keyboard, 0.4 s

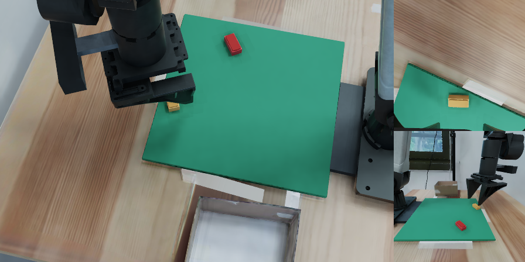R -20 567 346, 3 100 -1, -25 2 97, 61. Camera 623, 0 90 43, 100 0 0

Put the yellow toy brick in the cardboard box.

> a8 f22 s6 e1
